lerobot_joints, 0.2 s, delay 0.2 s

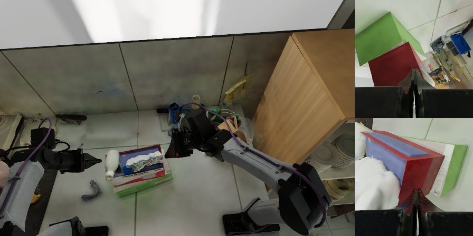R joints 35 80 53 -17 -28 34, 234 -26 159, 25 75 -61, 33 -66 -68, 0. L joints 10 68 49 -55 28 -75, 237 237 145, 32 -43 -85, 92 -8 39, 0. Camera -93 -47 893, 55 -3 -83, -8 -100 -2
{"right_j1.pos": 35.2, "right_j2.pos": 79.7, "right_j3.pos": 53.1, "right_j4.pos": -16.8, "right_j5.pos": -27.9, "right_j6.pos": 34.1, "right_grip.pos": 0, "left_j1.pos": 9.6, "left_j2.pos": 68.5, "left_j3.pos": 49.4, "left_j4.pos": -54.9, "left_j5.pos": 28.5, "left_j6.pos": -74.6, "left_grip.pos": 0}

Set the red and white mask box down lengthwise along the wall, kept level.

{"right_j1.pos": 33.6, "right_j2.pos": 78.6, "right_j3.pos": 51.8, "right_j4.pos": -23.8, "right_j5.pos": -25.1, "right_j6.pos": 34.5, "right_grip.pos": 0, "left_j1.pos": 12.5, "left_j2.pos": 67.8, "left_j3.pos": 48.9, "left_j4.pos": -59.7, "left_j5.pos": 27.0, "left_j6.pos": -76.3, "left_grip.pos": 0}
